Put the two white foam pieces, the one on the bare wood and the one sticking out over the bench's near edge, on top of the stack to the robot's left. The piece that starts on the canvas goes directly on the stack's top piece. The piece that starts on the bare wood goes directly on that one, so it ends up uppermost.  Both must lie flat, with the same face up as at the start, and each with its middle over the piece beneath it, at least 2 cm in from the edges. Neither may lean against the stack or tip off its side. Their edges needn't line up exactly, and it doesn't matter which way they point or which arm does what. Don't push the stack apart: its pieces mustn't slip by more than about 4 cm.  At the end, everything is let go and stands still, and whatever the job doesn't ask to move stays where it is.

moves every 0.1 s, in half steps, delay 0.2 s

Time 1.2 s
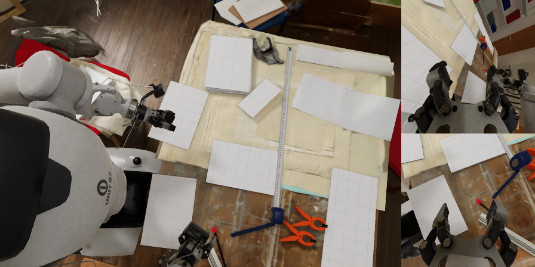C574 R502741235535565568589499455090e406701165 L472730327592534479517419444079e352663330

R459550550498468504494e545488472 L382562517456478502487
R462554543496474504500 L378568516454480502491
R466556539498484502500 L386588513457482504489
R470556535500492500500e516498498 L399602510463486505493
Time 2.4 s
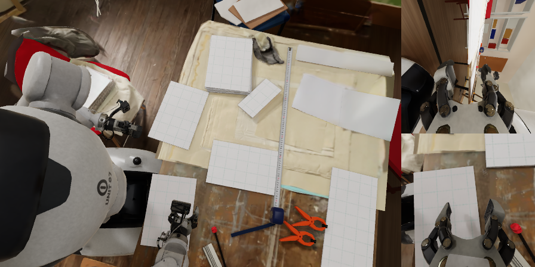C574 R488762251514566573598501480082e416700161 L436770332596525486524403497056e368684307

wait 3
R502518500 L524502496500500500492
R502536498 L547504492500500500492
R498538498 L561502494500498498487
R498528500e516498498 L561502494500498498491
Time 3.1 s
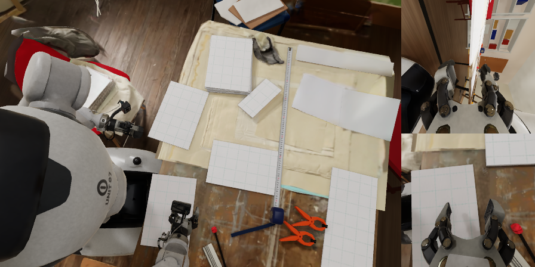C574 R489767251515566573598500480082e418699161 L441771331596525485525403497048e370686305

R498518502e519496494 L553500495500500498490e505508507
R500516498 L545500496500500498494e501504514
R500510500 L521500494500502500460
R498508498 L506500497500500500463
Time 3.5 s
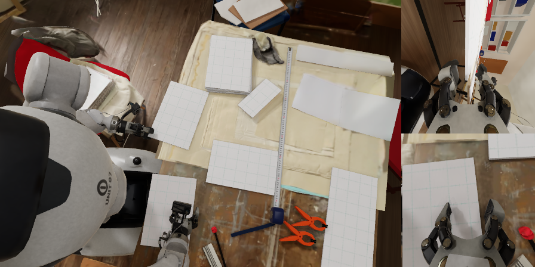C574 R489769251515566574598501480082e420699161 L450772330596525486524403497037e372687304

R496506498 L502500502502500500476
R496506498 L500502500500500500491
R496508498 L500502500500500500491
R496508498 L498502500500500500491
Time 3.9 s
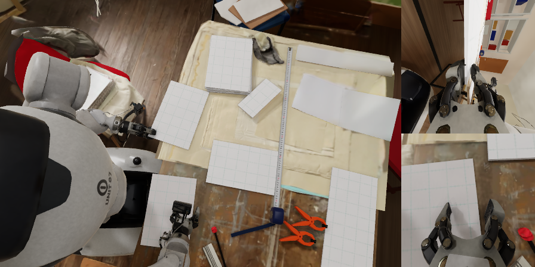C574 R489770251515566574598500480082e420699161 L451772330596525486524403496009e372688305

R496506498
R496506498
R496508498
R496508498
R496508498
R494506497
R494506495
R494508495
R494508497
R496506498
R496506498
R494508495
R494508495
R490502497 L500464500499500492491
R484498498 L500428500497500486491
R473498505498496502500 L504394500498500478492
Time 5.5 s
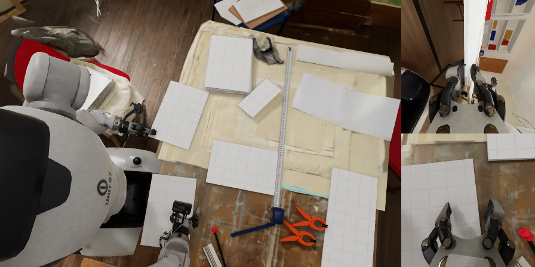C574 R489770251515566574598500480082e420699161 L451770330596523486522403497008e370686305

R467498513 L508378501497500474494e451450505
R464498521500494500500 L546408525498496480495e472478517
R461500524500492500500e498496496 L580448546499492490495
R461500524500492500500e500498496 L607472559501488492495
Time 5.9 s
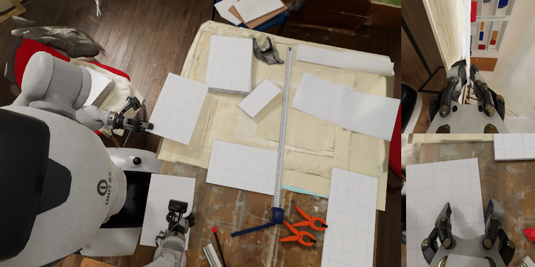C574 R482769254512567573598501483082e418699160 L456750334599509489509400500005e366683305

R461500524500490500500 L614484567503488494495
R464500523500492500500 L616490569503488494495e544548540
R466498523500494500500 L616488571503486494495e548546547
R489466513 L614494563500488496495
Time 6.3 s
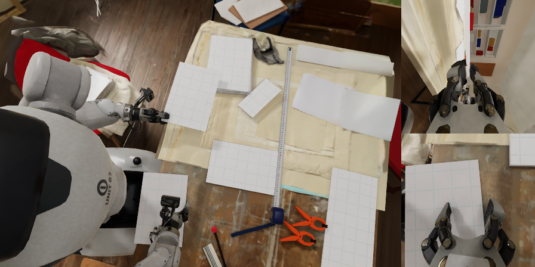C574 R477770257509567574599500488082e417699160 L475748346600507497507400500005e371688309

R512434505 L614492563500488496495
R550418479502512498500 L616492567500488496495
R572420457500524498500 L616490569500488496495
R587432434498536498500 L610494567500488496495
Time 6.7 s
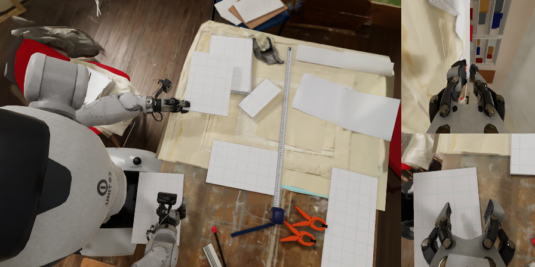C574 R480758256512567574599502483082e417697157 L499749361599508507507400501005e385698318

R589438428500540498500 L603498562502488496495
R590444420500542498500 L572516543500492498495
R592442420498542498500 L548526527500494500495
R588444426498540498500 L521534512500496504495
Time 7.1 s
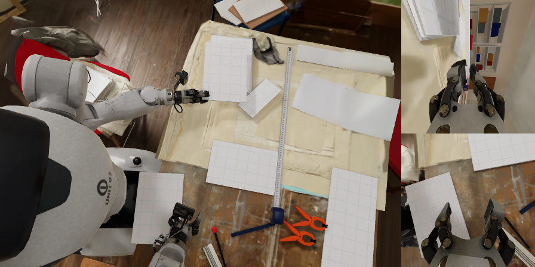C574 R497747243530567568591501458082e416694153 L515751371599507513507400501005e397703323

R583446432500538498500 L510528503
R561458448500528498500 L504514500
R544468464500520498500 L506500501
R522484484500510498500 L506492499
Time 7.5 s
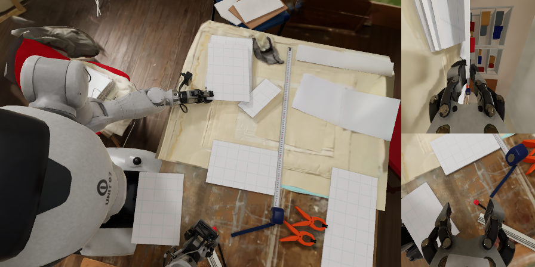C574 R513737229548567557576501435082e416692151 L516758372598510515510400501005e403704325

R508492497 L506492499
L506492499
L506492499
L506492499
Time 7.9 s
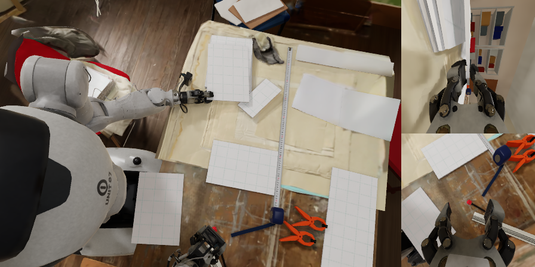C574 R515736227550567555574500433082e417692151 L517758372598510515510400501005e404704326

L506492499
L504494498
L502494500
hold
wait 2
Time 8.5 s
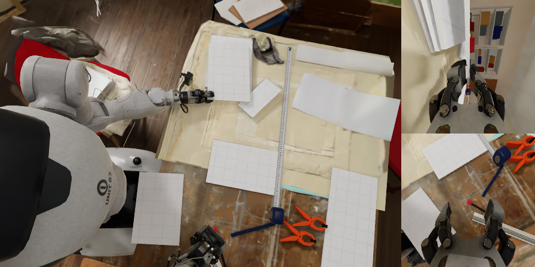C574 R515735227550566555574500433082e417692151 L517757372598509515509400501005e404704326

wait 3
L498500500500500502523
L498500500500500502523
L500500498500500500540
L500502498500500500532
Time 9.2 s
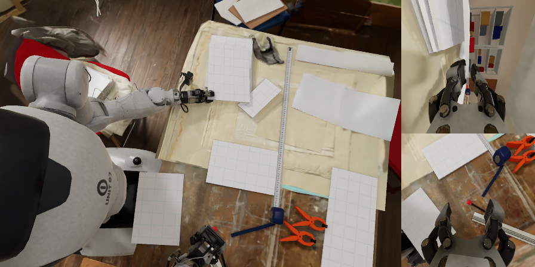C574 R515735227550566555574500433082e417692151 L517757372598509515509400501024e404704326

L500502498500500500521
L500502498500500500506
hold
hold
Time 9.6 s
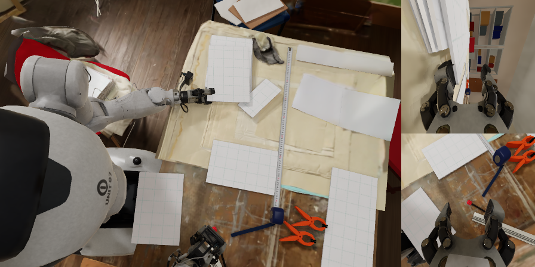C574 R515735227550566555574500433082e417692151 L517757372598509515509400501055e403704326

hold
L500500500498500500520
L500500500498500500520
L500502500500500500513
hold
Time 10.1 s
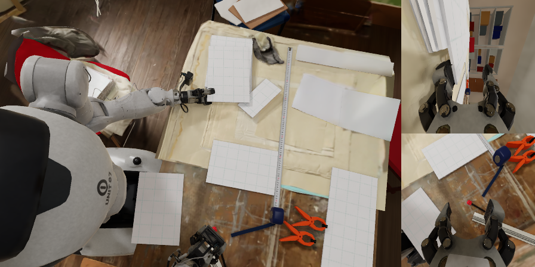C574 R515735227550566555574500433082e417692151 L517757372599509515509400501073e404704325

hold
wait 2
L464498497
L429498491
L399504484
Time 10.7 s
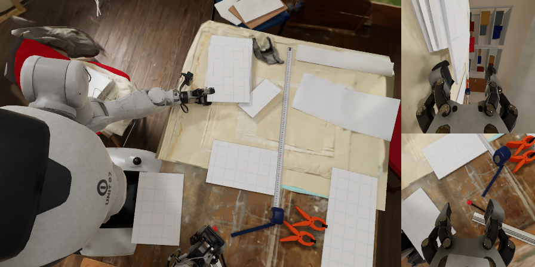C574 R515735227550566555574500433082e417692151 L516756372599508515508400501075e401703324

L391504483500502502500
L384502469500516504500
L380500456501528508500
L377498446503536510500
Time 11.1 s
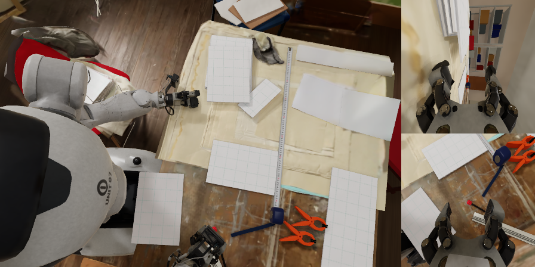C574 R515735227550566555574500433082e417692151 L493757365599510507510400501075e386698322

L377496440503542510500
L377498438503544510500
L377500438503544510500
L382504430503544510500
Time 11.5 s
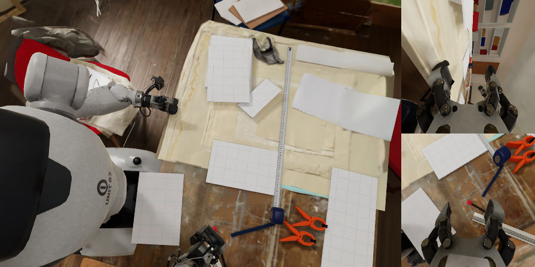C574 R515735227550566555574500433082e417692151 L472756354597515482514401496075e373690325

L387506427503544510500e462464514
L393514417501544510500e473472511
L400518414503544508500
L413528401501546506491
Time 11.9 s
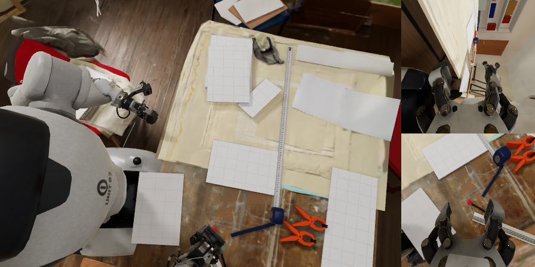C574 R515735227550566555574500433082e417692151 L449757338585521452518402489075e365683329

L426534392501548506491
L443540386502546504487
L455542385502544502492e515512513
L477540385500534502492e516516504
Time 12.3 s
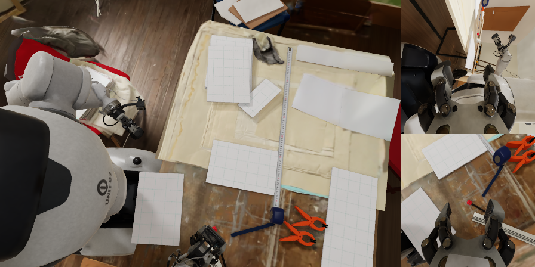C574 R515735227550566555574500433082e417692151 L433764317564526427516403480064e365682331

L489536388500530502495
L510522415498514500500
L527510444
L518504476
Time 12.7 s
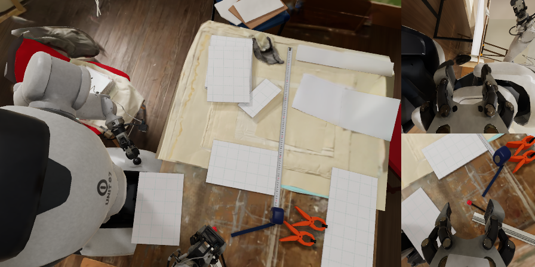C574 R515735227550566555574500433082e417692151 L430771296547527416513404477056e367685330

L509500493e501500506
Le499498512
hold
hold
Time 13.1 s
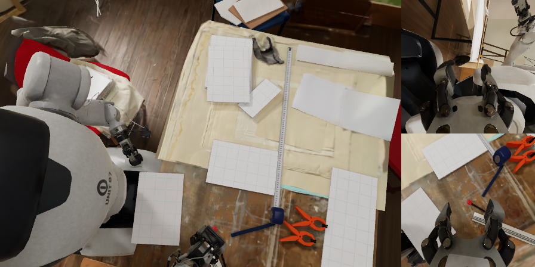C574 R515735227550566555574500433082e417692151 L433772293548526416513403477056e369687327

hold
hold
hold
hold
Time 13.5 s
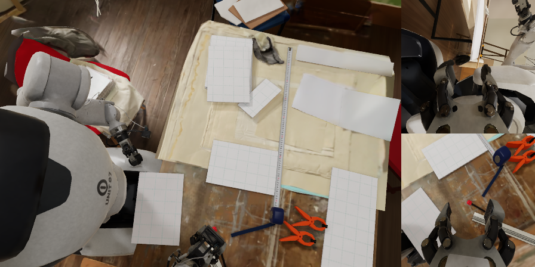C574 R515735227550566555574500433082e417692151 L432772293548526416513403477056e369687327

hold
L512500479500500500492
L526502456500500500492
L538498443498500498488
L542498444498500498492
L535498451500500498490
L532496457500500498493
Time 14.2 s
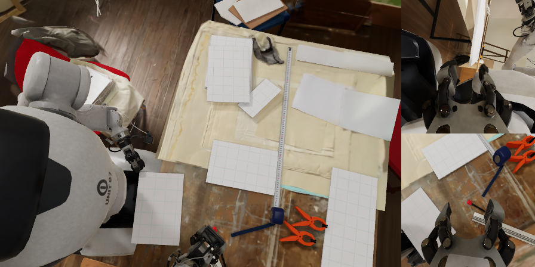C574 R515735227550566555574500433082e417692151 L437773284547527416514404477042e370688322

L520496476500500498460e504504496
L511496491498500498463e501502508
L500500498500502498477
L500502498500500500491
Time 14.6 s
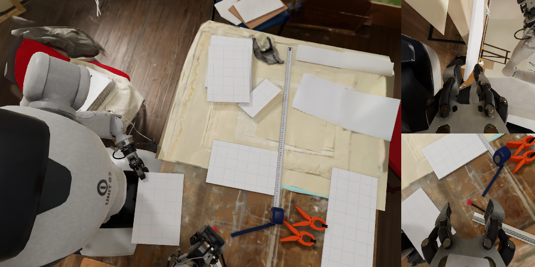C574 R515735227550566555574500433082e417692151 L441772278548526416513403478010e371689319

L500500500500500500491
L500500500500500500491
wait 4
L500464498492500495491
L500426498487500493491
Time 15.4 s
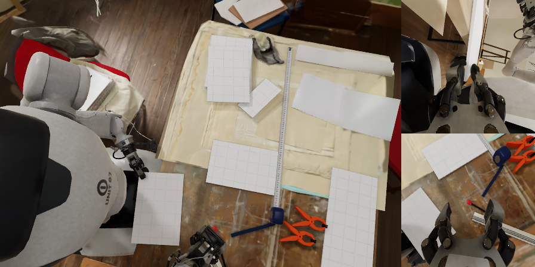C574 R515735227550566555574500433082e417692151 L441772278548526416513403478010e370688320

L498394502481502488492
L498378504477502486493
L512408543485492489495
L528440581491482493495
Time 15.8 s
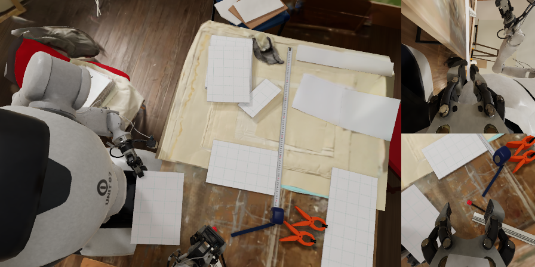C574 R515735227550566555574500433082e417692151 L442753279550511414506401491005e365684324

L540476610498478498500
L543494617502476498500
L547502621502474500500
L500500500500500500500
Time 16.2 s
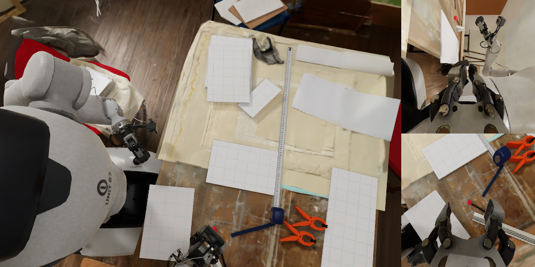C574 R515735227550566555574500433082e417692151 L449745298563505423504400496000e363680330

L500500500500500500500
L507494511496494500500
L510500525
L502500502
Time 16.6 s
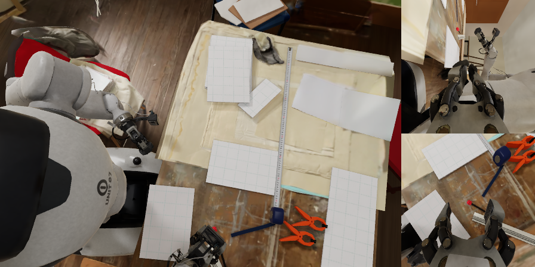C574 R515735227550566555574500433082e416692151 L452745304567505426504400497000e363680332

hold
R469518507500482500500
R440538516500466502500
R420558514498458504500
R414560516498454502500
